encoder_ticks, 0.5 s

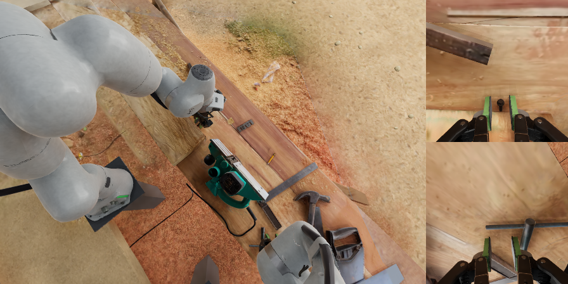R joints -6 11 20 -156 102 174 45, 355 -257 17, 20 22 -96, -74 67 0, 32. L joints 1 19 -1 -141 0 153 -3, 444 301 14, -11 0 -99, 6 -100 0, 27. Camera 262 -10 878, 19 22 -96, 76 -64 0
1977,2173,2279,268,3207,4023,2559,32,2056,2263,2037,440,2043,3792,2018,27

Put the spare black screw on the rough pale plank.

1976,2098,2292,216,3071,4004,2718,32,2056,2256,2037,433,2043,3795,2018,0
